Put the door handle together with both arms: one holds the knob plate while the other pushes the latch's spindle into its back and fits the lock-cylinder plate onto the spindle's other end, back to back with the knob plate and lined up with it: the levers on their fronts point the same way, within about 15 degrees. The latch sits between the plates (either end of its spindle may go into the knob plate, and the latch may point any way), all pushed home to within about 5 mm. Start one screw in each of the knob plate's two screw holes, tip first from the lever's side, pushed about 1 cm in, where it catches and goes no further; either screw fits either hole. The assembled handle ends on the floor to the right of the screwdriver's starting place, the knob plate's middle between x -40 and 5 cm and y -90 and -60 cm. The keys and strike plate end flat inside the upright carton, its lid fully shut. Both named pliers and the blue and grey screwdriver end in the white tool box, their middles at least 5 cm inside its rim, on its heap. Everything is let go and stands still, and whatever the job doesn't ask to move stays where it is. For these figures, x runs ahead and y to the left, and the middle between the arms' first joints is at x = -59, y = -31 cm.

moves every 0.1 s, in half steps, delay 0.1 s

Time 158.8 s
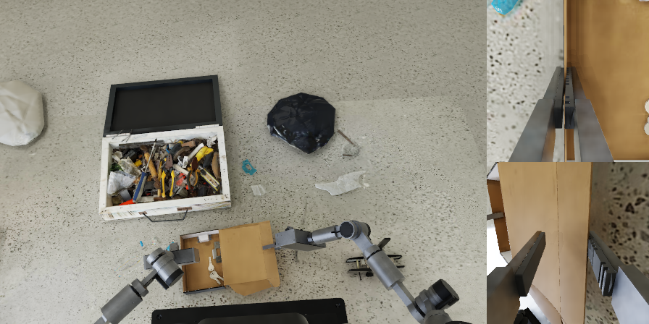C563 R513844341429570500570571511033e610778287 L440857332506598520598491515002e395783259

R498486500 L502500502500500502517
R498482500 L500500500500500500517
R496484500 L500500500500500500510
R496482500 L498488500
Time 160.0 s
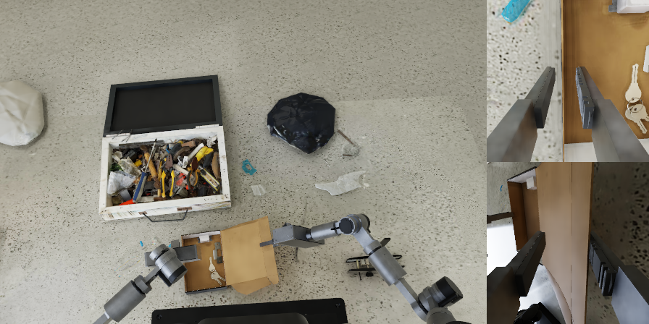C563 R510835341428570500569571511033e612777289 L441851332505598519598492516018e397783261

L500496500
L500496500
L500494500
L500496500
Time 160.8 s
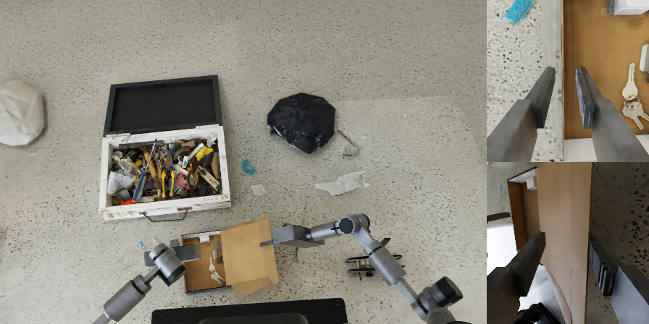C563 R510835341428570500569571511033e612777289 L441849332505598519598492516018e397783261

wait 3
L504500496500500496500e497502494
L517500489497500484500e489502485
L534496481497502470500e482504472
L548484478497502460500e475506460
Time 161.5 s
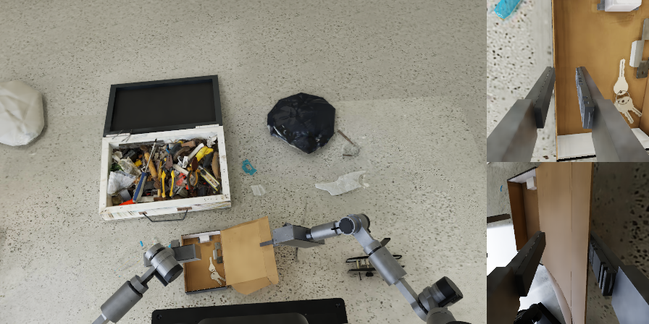C563 R510835341428570500569571511033e612777289 L444848331514597518597484515018e395783259

L552466482502498452500e472504453
L549446490506496446500e466502445
L540426499510496447500e468500445
L529410508514494451500e470498447
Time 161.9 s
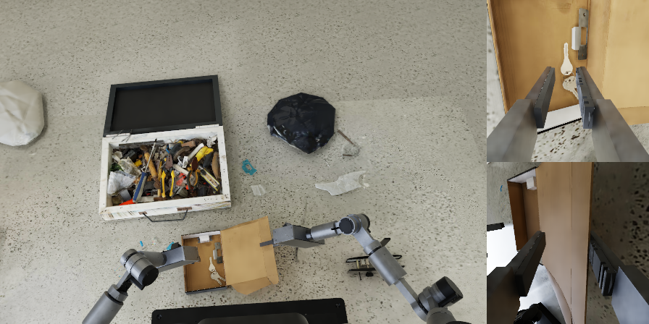C563 R510835341428570500569571511033e612777289 L455838329548585522584448515018e389783249

L517406513518492457500e470494451
L505412514517492465500e474494456
L499430510514494475500e483494466
L498456506509496485500e490496479
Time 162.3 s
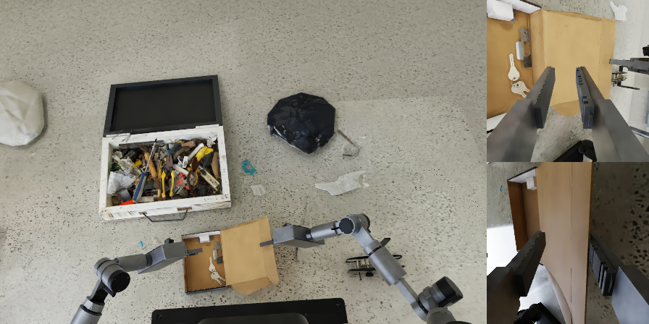C563 R510835341428570500569571511033e612777289 L458819332569563534564424510018e384783240

L500484500502498494500e497498492
L500498500
hold
hold
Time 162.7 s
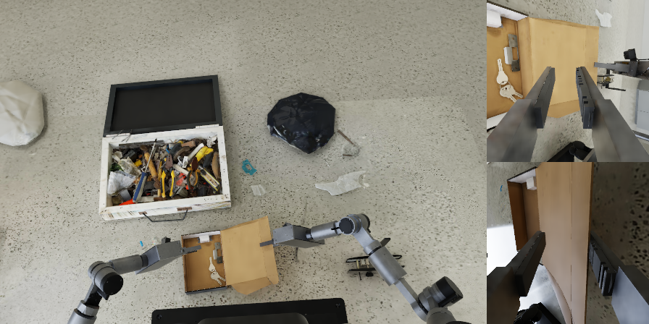C563 R510835341428570500569571511033e611777289 L458815332572559537561421509018e383782237

hold
R486488497500498498500e490500505
R455458490500496496500e467500515
R429426486500496496500e444500521
R423412488500498496500e432498524
R436420495502502494500e436494521
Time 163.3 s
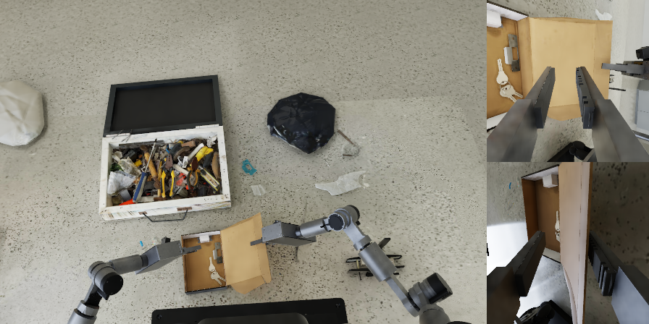C563 R501824339431572499572569512033e605776292 L458815332572559537561421509018e383782237

R460446499e455496512
R486480501e484498505
R498496500
hold
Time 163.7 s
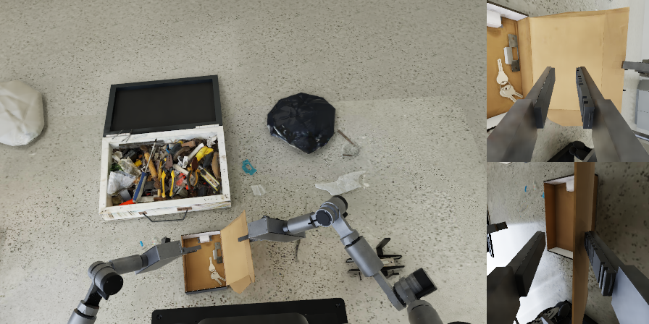C563 R493814339432573500573567512033e595775295 L458815332572559537561421509018e383782237

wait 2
R482498499e483496507
R438492497499500494500e444486521
R396484493499500488500e401470536
R377472486503498486500e383458536
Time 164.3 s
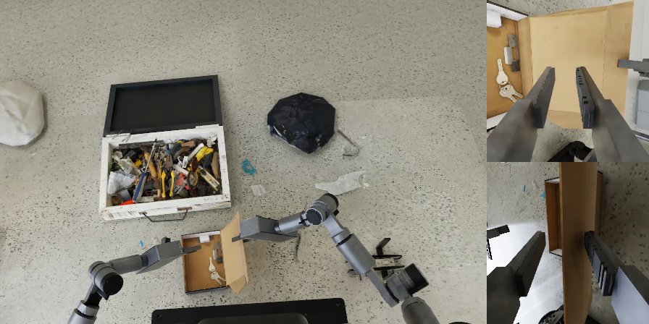C563 R485814339435576500576565511033e589773297 L458815332572559537561421509018e383782237

R391474481505498486500e395456527
R427480484505498490500e429468514
R471490492e471486506
R494498498
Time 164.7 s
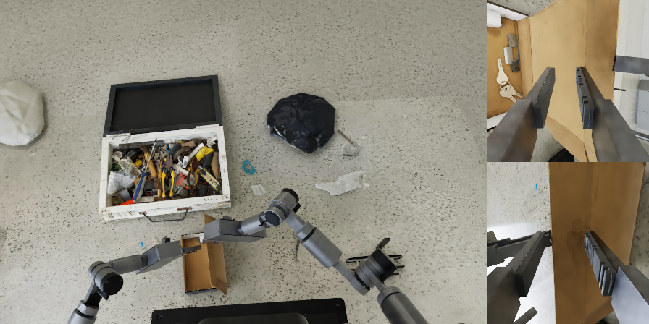C563 R466809336441581501580558513033e570766302 L458815332572559537561421509018e383782237

hold
hold
hold
L492508497
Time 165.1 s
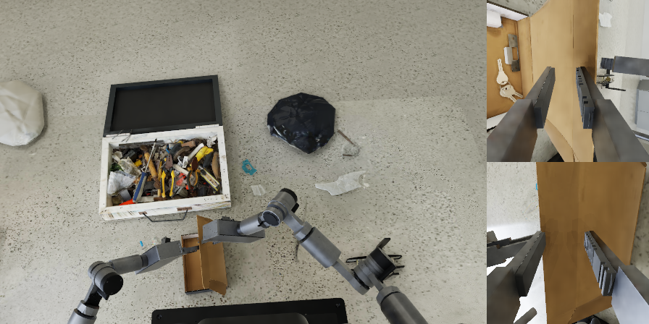C563 R466809336442581501581558514033e570766302 L458815332572559537561421509018e382782237

L482514497
L478516496
L478516496
L480516496
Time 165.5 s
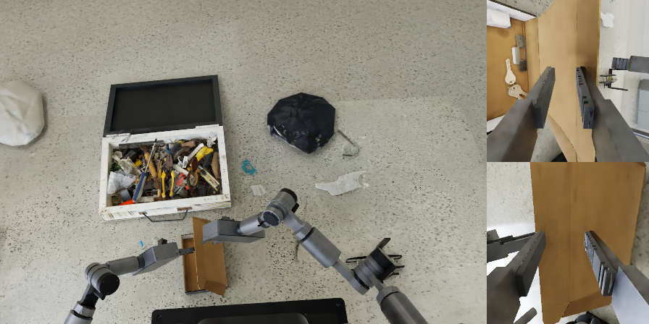C563 R466809336442581501581558514033e570766302 L455818332572559537561421509018e380781236

L480516496
L480516496
L480516496
L480518496
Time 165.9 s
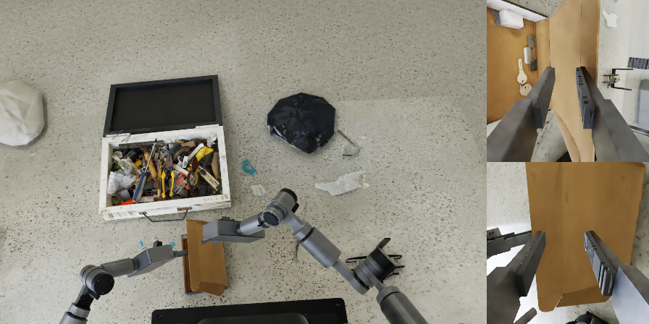C563 R466809336442581501581558514033e570766302 L450821331572559537561421509018e377780234

L482518497
L482518497
L482520497
L484520497
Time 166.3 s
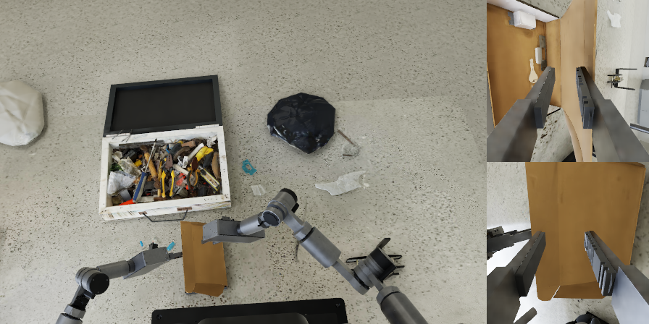C563 R466809336442581501581558514033e570766302 L446825330572559537561421509018e375779233

L484520497
L484522497
L486522497
L488522497
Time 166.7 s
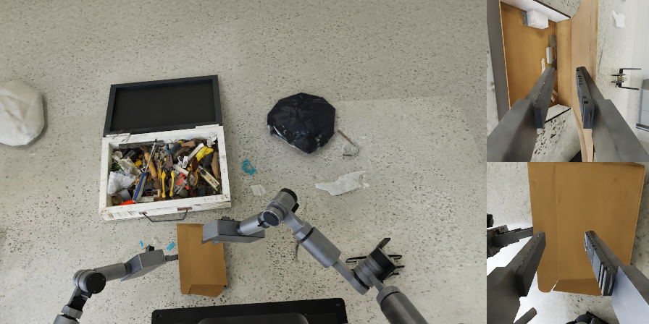C563 R466809336442581501581558514033e570766302 L443830330572559537561421509018e374778232

L488522499
L488522499
L488522499
L488522497
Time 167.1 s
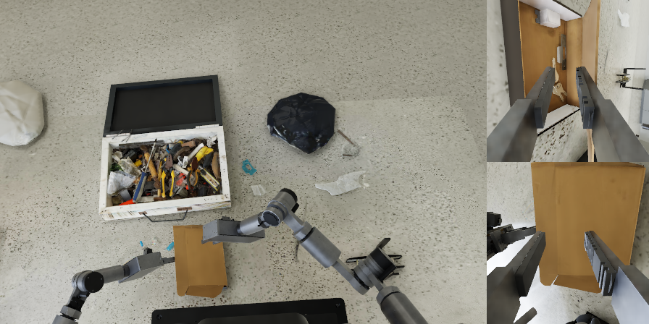C563 R466809336442581501581558514033e570766302 L440835329572559537561421509018e373778232

L490524497
L492524499
L492524499
L490524499
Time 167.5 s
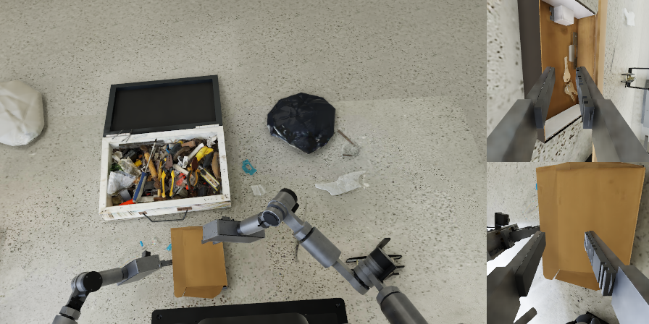C563 R466809336442581501581558514033e570766302 L438841328572560536561421509018e373778232

L490524499
L490524499
L488522499
L486520499
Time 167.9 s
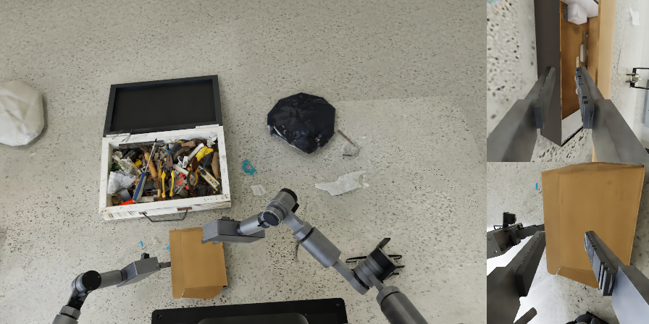C563 R466809336442581501581558513033e570766302 L435846328572560536561421509018e374778233

L486520499
L486518499
L484516499
L490510499
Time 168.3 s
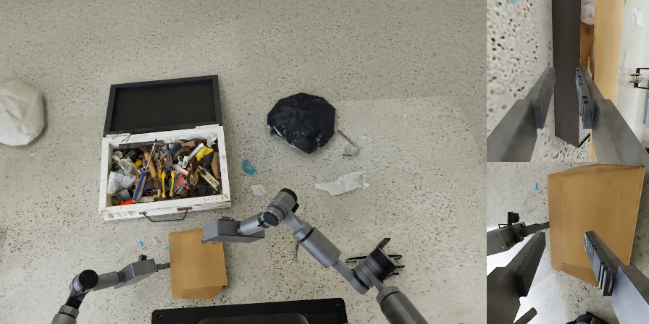C563 R466809336442581501581558513033e570766302 L432850328572559537561421509018e374778234

L490510499
L488512499
L490510499
L488508497
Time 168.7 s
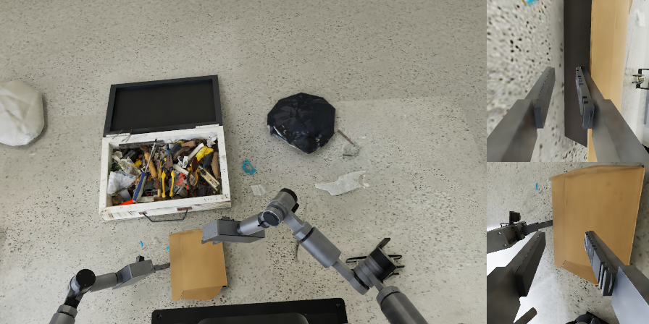C563 R466809336442581501581558513033e570766302 L430853327572559537561421509018e373778234

L486506497
L488504499
L492502499
L488492499
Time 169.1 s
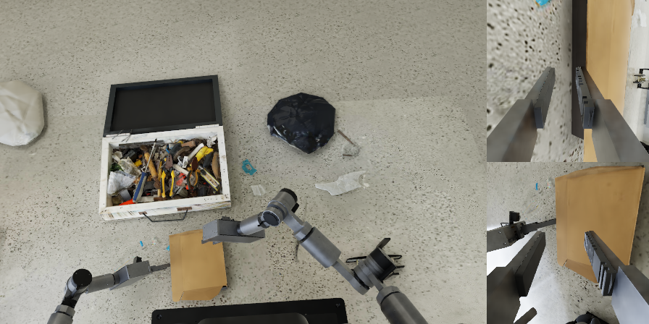C563 R466809336442581501581558514033e570766302 L427854327572559537561421509018e373778235

L484482499
L484480499
L484480497
L490490497
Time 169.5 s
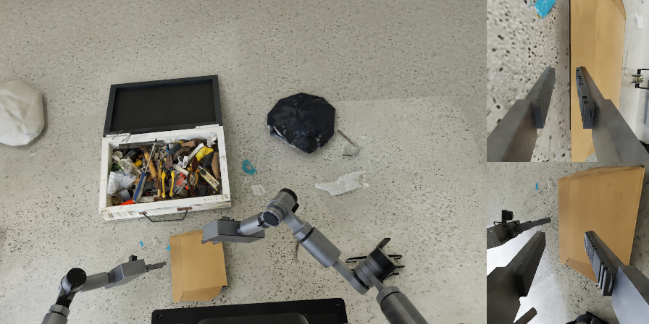C563 R466809336442581501581558514033e570766302 L424850327572559537561421509018e371777234

hold
hold
hold
hold
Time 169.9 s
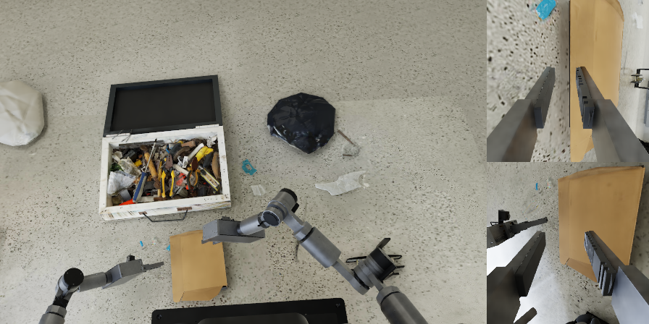C563 R466809336442581501581558514033e570766302 L423849327571559537561421509018e370776233

hold
hold
hold
hold
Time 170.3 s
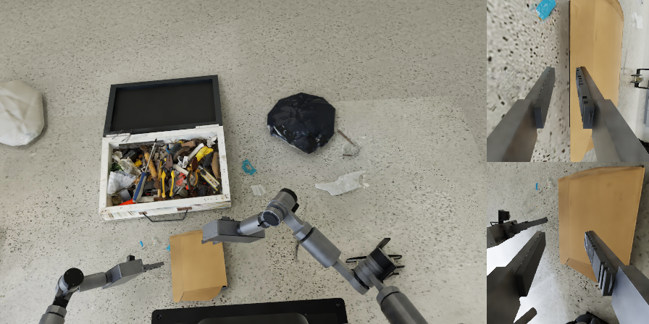C563 R466809336442581501581558514033e570766302 L423849327571559537561421509018e370776233

hold
hold
hold
hold
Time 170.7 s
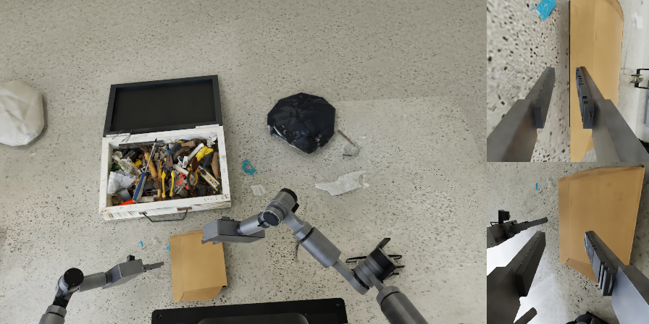C563 R466809336442581501581558514033e570766302 L423849327571559537561421509018e370776233

hold
hold
hold
hold
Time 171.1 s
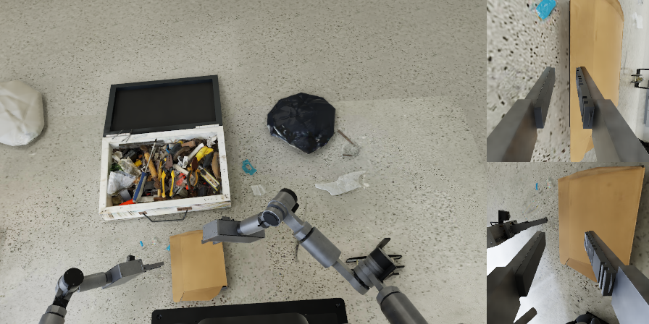C563 R466809336442581501581558514033e570766302 L423849327571559537561421509018e370776233

done
